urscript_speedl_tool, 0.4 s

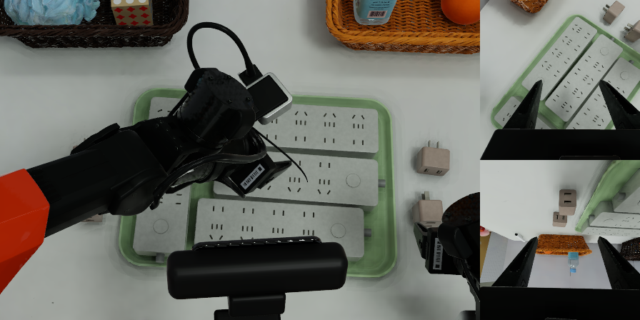R 273 733 187, 1 82 57, -100 1 0, 80. L 39 724 294, 57 71 41, 58 0 -81, 79. Camera 852, 1 94 35, 100 -1 0

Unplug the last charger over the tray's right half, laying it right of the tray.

speedl(in_tool([0.000, 0.001, 0.002, 0.00, 0.00, 0.00]), a=5) # right
rq_move(37) # right
speedl(in_tool([0.000, 0.000, 0.000, 0.00, 0.00, 0.00]), a=5) # left
rq_move(39) # left
